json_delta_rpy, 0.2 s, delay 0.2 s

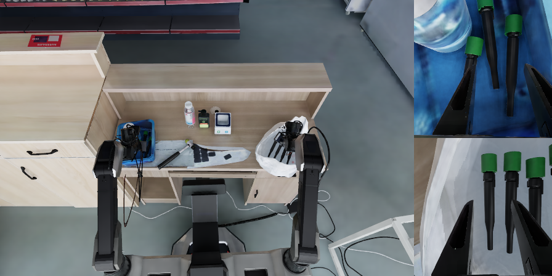R 554 -411 94, 61 -7 -79, -49 -81 -31, 34. L 573 336 84, 67 -8 -74, -12 -99 0, 44. Camera -114 -12 1153, 55 0 -83, -3 -100 -2

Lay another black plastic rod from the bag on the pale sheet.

{"right": {"position": {"x": 6.2, "y": 3.5, "z": -20.0}, "rotation": {"roll": 0.8, "pitch": 1.3, "yaw": 0.3}}, "left": {"position": {"x": -5.4, "y": -15.6, "z": 21.9}, "rotation": {"roll": 0.1, "pitch": 0.1, "yaw": -3.4}, "grip": 0.43}}
